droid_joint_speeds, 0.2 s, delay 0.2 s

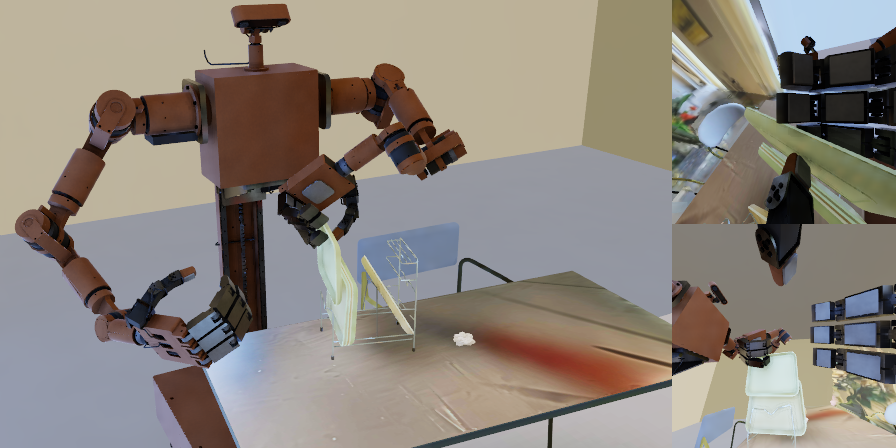R joints 119 -53 -142 -63 -142 37 -50, 494 -340 282, -52 62 59, -43 -79 45, 57, tips -135 -48 135, -157 -114 132, -135 -143 130, -112 -169 117. L joints -148 -93 -49 69 -90 -105 -56, 407 -3 284, 87 -14 -48, -19 -98 -6, 0, tips -140 71 116, -116 87 110, -68 86 95, -46 109 84. Camera 1903 -788 939, -83 45 -34, 48 88 0

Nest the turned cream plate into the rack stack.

[0.00, 0.00, 0.00, 0.00, 0.00, 0.00, 0.00, 0.50, 0.000, 0.000, 0.000, 0.000, 0.000, 0.000, 0.000, 0.000, 0.000, 0.000, 0.000, 0.000, -0.07, -0.09, 0.15, -0.08, 0.19, 0.01, -0.02, 1.00, 0.000, 0.000, 0.000, 0.000, 0.000, 0.000, 0.000, 0.000, 0.000, 0.000, 0.000, 0.000]
